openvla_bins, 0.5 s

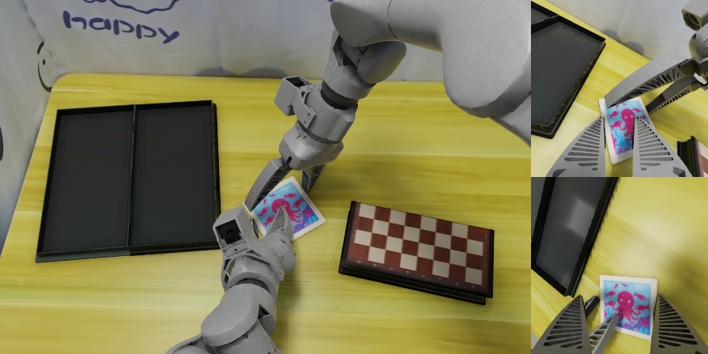R 24 32 941, -33 63 70, 79 -22 57, 117. L 4 75 923, 10 -34 94, 89 -38 -23, 48. Camera 861, 0 -51 -86

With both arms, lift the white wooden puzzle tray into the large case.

129 128 128 129 129 127 211 126 128 128 128 128 128 103
